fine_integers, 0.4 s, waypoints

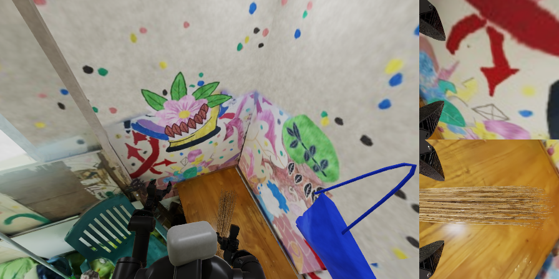R 289 -185 87, 58 -1 -82, -23 -96 -15, 92. L 599 249 242, 96 -11 -26, -12 -99 -1, 92. Camera -49 -45 1340, 69 -2 -72, 0 -100 3
28890,-18545,8749,-29007,4083,-9229,9240,59929,24903,24240,24428,-1566,18734,9240

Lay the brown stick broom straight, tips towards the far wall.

28490,-18346,8349,-29047,4030,-9155,9240,59929,24902,24241,24428,-1566,18734,9240
